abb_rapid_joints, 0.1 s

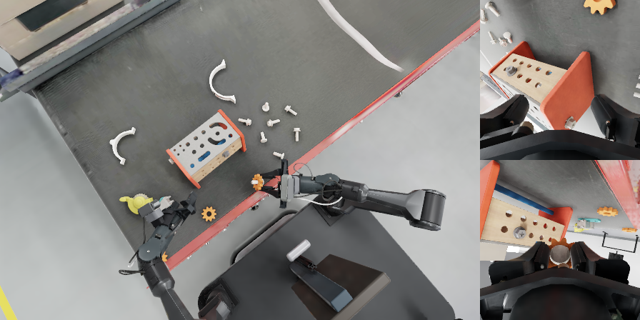R joints 32 51 -14 -56 -14 37, 213 -106 133, 67 63 -40, -73 65 -22, 25. L joints 6 83 -54 -58 53 39, 332 143 157, 40 -66 -63, 24 74 -62, 71. Camera 165 47 1021, 18 -15 -97, -64 -77 1
T_ROB_R: MoveAbsJ [32.1,50.9,-13.9,-56.2,-13.6,36.8], vmax, fine, tool0;
T_ROB_R: g_MoveTo 25.1;
T_ROB_L: MoveAbsJ [6.3,82.8,-54.5,-58.1,52.8,38.6], vmax, fine, tool0;
T_ROB_L: g_MoveTo 70.6;

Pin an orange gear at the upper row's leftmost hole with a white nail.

T_ROB_R: MoveAbsJ [35.6,49.3,-13.6,-55.5,-7.0,41.6], vmax, fine, tool0;
T_ROB_R: g_MoveTo 0.0;
T_ROB_L: MoveAbsJ [11.6,82.7,-53.5,-53.9,53.8,44.6], vmax, fine, tool0;
T_ROB_L: g_MoveTo 72.3;
